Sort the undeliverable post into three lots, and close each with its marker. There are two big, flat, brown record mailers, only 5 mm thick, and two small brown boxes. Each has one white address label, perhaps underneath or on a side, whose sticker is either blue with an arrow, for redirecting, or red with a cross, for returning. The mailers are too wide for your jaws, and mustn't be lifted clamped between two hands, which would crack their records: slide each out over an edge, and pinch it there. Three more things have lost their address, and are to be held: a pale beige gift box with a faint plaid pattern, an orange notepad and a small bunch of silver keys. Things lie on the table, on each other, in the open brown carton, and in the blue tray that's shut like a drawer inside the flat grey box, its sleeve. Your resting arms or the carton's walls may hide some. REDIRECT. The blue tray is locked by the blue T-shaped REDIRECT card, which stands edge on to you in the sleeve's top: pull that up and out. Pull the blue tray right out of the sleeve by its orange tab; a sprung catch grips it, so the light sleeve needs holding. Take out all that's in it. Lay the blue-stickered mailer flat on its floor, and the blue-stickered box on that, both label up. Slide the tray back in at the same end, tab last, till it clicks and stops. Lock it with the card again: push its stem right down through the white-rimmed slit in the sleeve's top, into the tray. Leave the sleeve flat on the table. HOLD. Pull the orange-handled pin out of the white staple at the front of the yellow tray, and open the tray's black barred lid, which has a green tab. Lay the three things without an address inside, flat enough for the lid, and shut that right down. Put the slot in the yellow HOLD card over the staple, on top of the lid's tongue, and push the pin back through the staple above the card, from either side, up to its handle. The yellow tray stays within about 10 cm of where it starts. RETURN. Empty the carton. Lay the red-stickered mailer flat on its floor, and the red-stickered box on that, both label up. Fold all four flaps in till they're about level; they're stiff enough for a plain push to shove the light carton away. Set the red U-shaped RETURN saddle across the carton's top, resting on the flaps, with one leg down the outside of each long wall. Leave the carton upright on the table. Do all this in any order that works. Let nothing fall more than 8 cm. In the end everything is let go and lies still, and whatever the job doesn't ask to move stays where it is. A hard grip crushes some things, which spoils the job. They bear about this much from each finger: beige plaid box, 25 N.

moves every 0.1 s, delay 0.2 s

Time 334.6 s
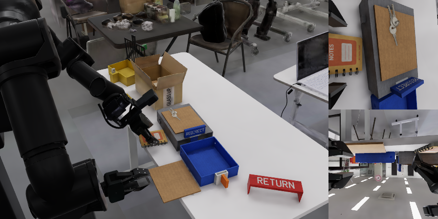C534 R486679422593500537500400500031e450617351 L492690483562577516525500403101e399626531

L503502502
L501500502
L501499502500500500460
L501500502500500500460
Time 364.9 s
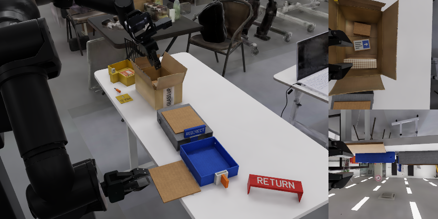C534 R486679422593500537500400500031e450617351 L491649551529594516548500412034e399575568

L504513494
L503511495
L503509496
L502507497501500499500
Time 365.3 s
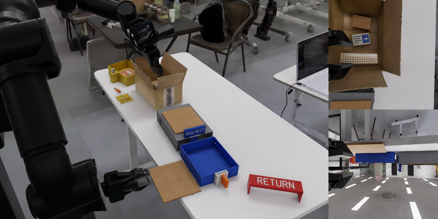C534 R486679422593500537500400500031e450617351 L492654549529594516548500412034e402578566

L502507497
L502508496
L503507497
L502504499
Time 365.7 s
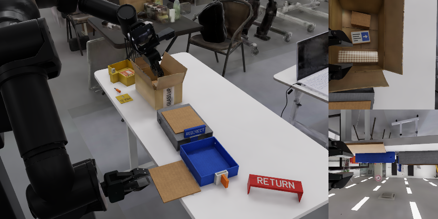C534 R486679422593500537500400500031e450617351 L493657547530594516548500412034e403579566

L501502500
hold
hold
hold
